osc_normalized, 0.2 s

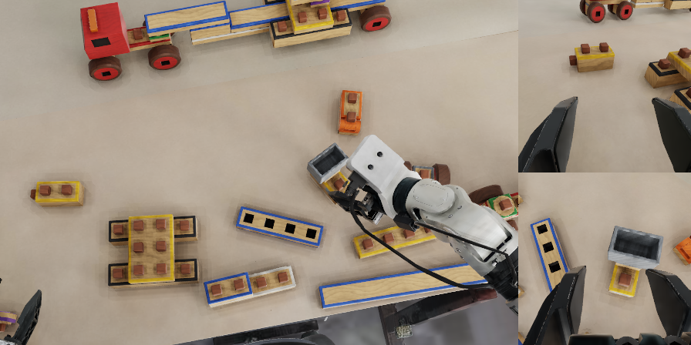R 317 -127 107, 46 53 -71, 75 -66 0, 47. L 214 330 80, 90 -37 -25, -36 -93 7, 55. Camera 70 17 929, 31 -3 -95, -10 -100 0

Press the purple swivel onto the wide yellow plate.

[0.000, 0.000, 0.000, 0.000, 0.000, 0.000, -0.17, -0.064, 0.071, -0.050, 0.028, -0.019, 0.069, -0.38]
